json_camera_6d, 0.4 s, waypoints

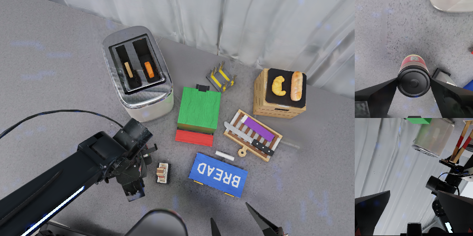R 112 206 491, -42 -85 32, -82 50 27, 81. L -135 122 668, -2 23 97, 94 -33 10, 54. Camera 797, 0 -26 -97
{"right": {"position": [0.112, 0.206, 0.491], "rotation": [0.393, 0.144, 0.908, -0.819, 0.504, 0.274], "gripper": 0.081}, "left": {"position": [-0.135, 0.122, 0.668], "rotation": [-0.345, -0.914, 0.213, 0.939, -0.331, 0.096], "gripper": 0.054}}

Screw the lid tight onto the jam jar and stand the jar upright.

{"right": {"position": [0.111, 0.208, 0.499], "rotation": [0.394, 0.173, 0.903, -0.815, 0.520, 0.256], "gripper": 0.081}, "left": {"position": [-0.135, 0.125, 0.685], "rotation": [-0.346, -0.911, 0.225, 0.938, -0.337, 0.077], "gripper": 0.013}}
